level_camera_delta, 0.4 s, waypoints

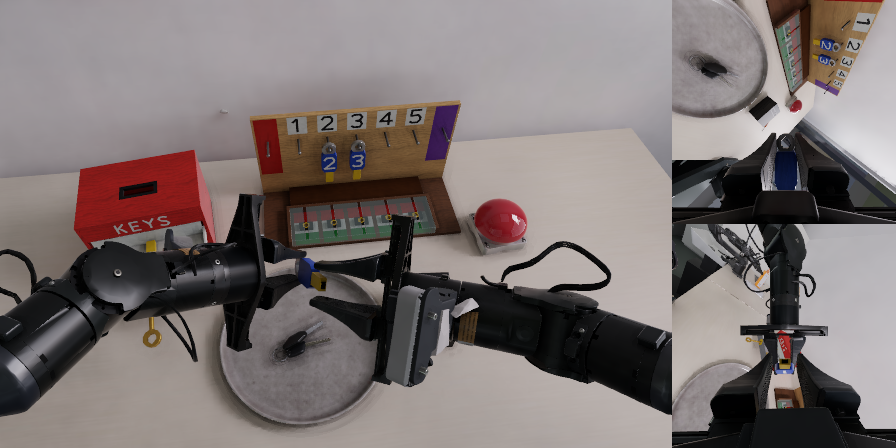R -10 416 243, -94 17 30, 11 -68 72, 31. L -53 462 295, 62 61 49, 10 -69 72, 24. Camera 698, 0 79 61, 100 0 0

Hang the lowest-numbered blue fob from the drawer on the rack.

R498499501502500500496 L500500500500501499476
